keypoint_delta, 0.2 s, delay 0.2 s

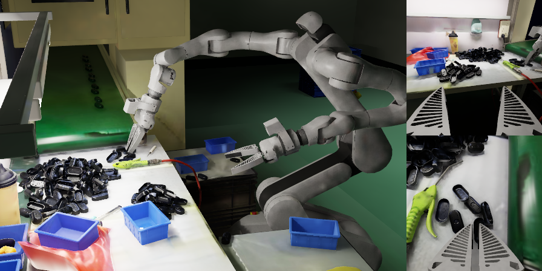R -300 715 1804, -41 91 -8, -45 -12 88, 12. L 95 639 1479, -94 33 -10, -11 0 99, 119. Camera 740, 0 34 94, 100 0 0

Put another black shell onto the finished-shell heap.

R500503498502500495498499503
